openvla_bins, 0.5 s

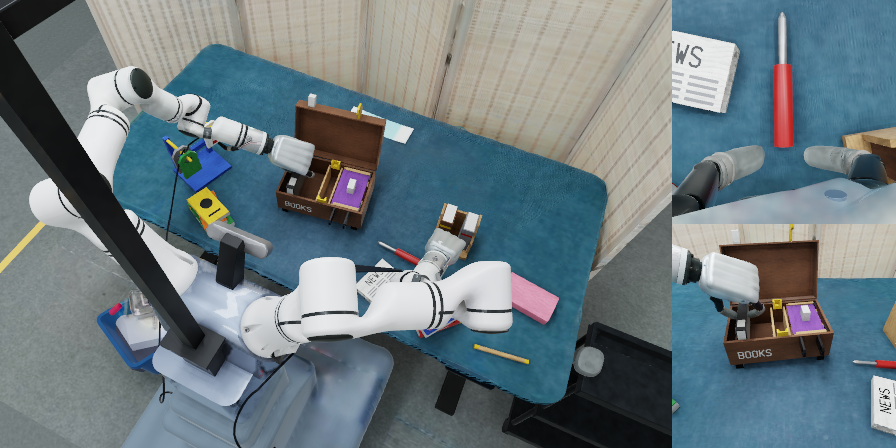R 229 85 1246, -29 34 89, 53 -72 45, 30, tips -2 94 123, -15 120 150, -15 87 76, -34 79 72, -51 80 66. L -102 -141 1317, 3 38 92, 96 26 -14, 21, tips 1 94 121, 21 117 148, 21 87 84, 37 78 73, 54 80 67. Camera 1155, 1 -53 -85

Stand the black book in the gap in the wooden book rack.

127 123 120 125 124 138 101 128 127 129 128 128 128 128 128 128 128 128 128 128 128 128 130 103 87 125 126 121 0 128 128 128 128 128 128 128 128 128 128 128 128 128 128 128
